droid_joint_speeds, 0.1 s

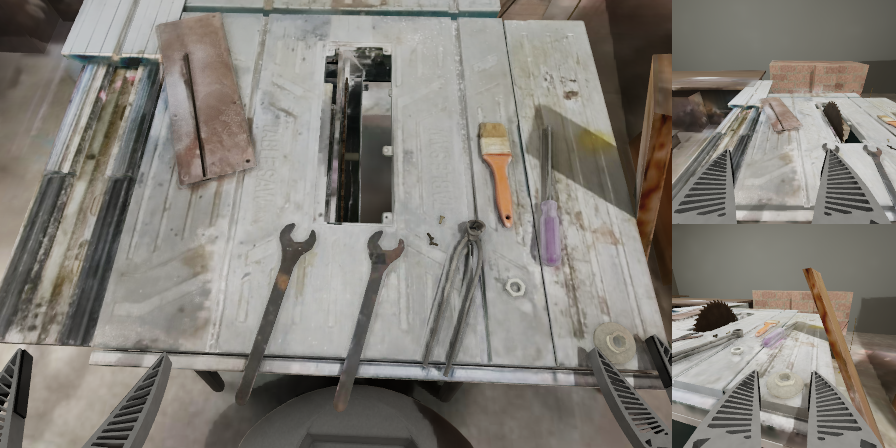R joints -100 -6 22 -110 14 13 31, 377 -318 18, 94 22 -25, 23 -97 0, 67. L joints 128 -4 -9 -162 -5 16 -6, 332 268 165, 92 1 -39, 1 -100 -1, 119. Camera 317 40 551, 39 3 -92, 4 -100 -1

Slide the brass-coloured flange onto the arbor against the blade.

[0.02, -0.01, -0.01, 0.06, -0.01, 0.03, 0.00, 0.43, 0.00, 0.00, 0.00, 0.00, 0.00, 0.00, 0.00, 0.01]
